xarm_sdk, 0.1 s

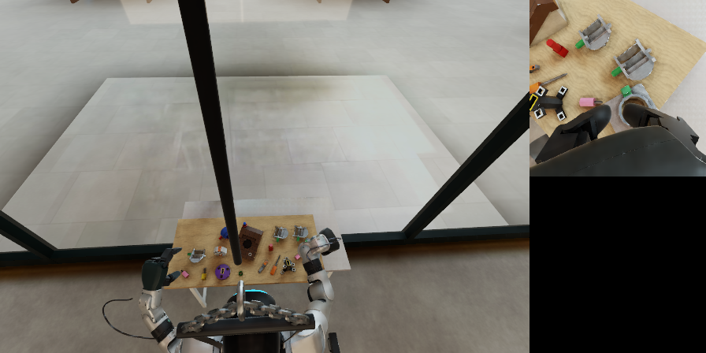R 352 -249 152, 31 44 -84, 63 -76 -17, 13, tips -25 69 123, -24 89 121, -58 39 53. L 267 256 225, 64 -56 -53, 55 -15 82, 82, tips 19 28 126, 21 121 127, 46 35 50. Camera -75 -17 1056, 66 -4 -75, -5 -100 1
right.set_servo_cartesian([351.7, -248.6, 152.3, -168.7, -31.2, 33.7])
right.set_gripper_position(117)
right.move_thumb(-25.2, 68.8, 123.2)
right.move_index(-24.3, 89.0, 121.0)
right.move_middle(-57.7, 38.8, 53.5)
left.set_servo_cartesian([267.3, 256.0, 225.4, 122.8, 12.2, 56.4])
left.set_gripper_position(744)
left.move_thumb(19.3, 28.4, 126.2)
left.move_index(21.0, 121.5, 126.5)
left.move_middle(46.4, 35.0, 50.3)

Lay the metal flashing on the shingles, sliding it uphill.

right.set_servo_cartesian([348.7, -246.9, 150.4, -167.3, -30.9, 36.1])
right.set_gripper_position(206)
right.move_thumb(-25.3, 68.4, 123.3)
right.move_index(-24.1, 88.4, 120.8)
left.set_servo_cartesian([266.8, 256.6, 233.9, 122.2, 11.5, 56.2])
left.set_gripper_position(787)
left.move_thumb(19.1, 29.3, 126.4)
left.move_index(20.9, 121.1, 126.6)
